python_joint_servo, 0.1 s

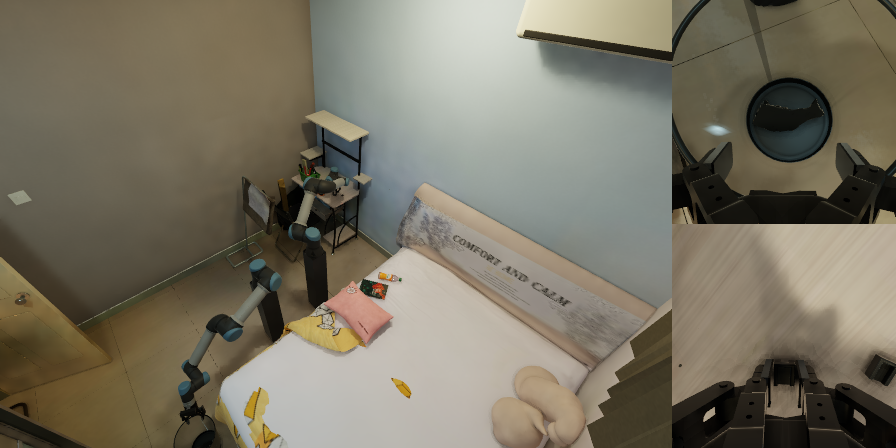R joints -242 -39 63 -115 -90 -12, 486 -884 760, 0 0 -100, -76 -64 0, 17. L joints -80 22 18 -145 -69 -52, -363 1054 304, -40 18 -90, 42 91 0, 82. Camera -1479 746 2666, 57 -47 -67, -65 -76 -1
right.servo_j([-4.229, -0.674, 1.106, -2.001, -1.573, -0.215])
right.gripper.move(0.017)
left.servo_j([-1.402, 0.376, 0.320, -2.532, -1.201, -0.915])
left.gripper.move(0.082)

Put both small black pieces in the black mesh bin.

right.servo_j([-4.230, -0.679, 1.108, -1.998, -1.573, -0.216])
right.gripper.move(0.000)
